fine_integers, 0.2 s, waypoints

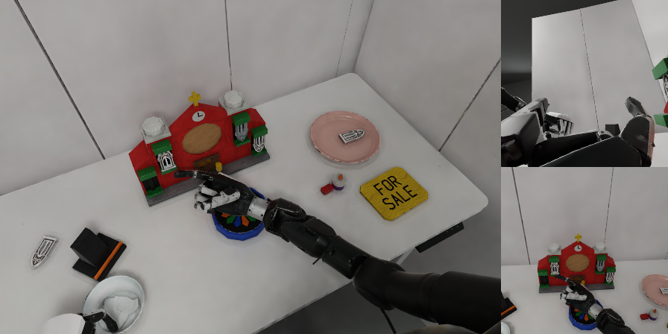R 526 59 148, -8 79 61, 97 20 -13, 99, tips -14 89 178, -11 213 175, -9 118 108, -35 125 113, -59 129 105. L 353 308 41, 7 -46 -88, 91 -32 25, 5, tips 6 137 176, 6 163 174, 12 122 112, 39 125 116, 64 129 106. Camera 92 140 789, 53 -28 -80, -46 -89 0
52609,5895,14844,-7137,-6697,-12058,9853,-1360,8933,17774,-1125,21309,17509,-881,11831,10813,-3454,12527,11300,-5876,12884,10547,35301,30807,4076,22331,14908,-2780,469,587,13700,17600,614,16297,17447,1177,12154,11205,3901,12514,11551,6399,12899,10573

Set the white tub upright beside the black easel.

52613,5895,14861,-7178,-6740,-11974,10379,-1365,8939,17774,-1116,21212,17542,-881,11831,10813,-3454,12527,11300,-5876,12884,10547,36181,30214,2828,22498,14623,-2732,0,590,13691,17604,612,16283,17441,1177,12154,11204,3901,12514,11551,6399,12899,10573
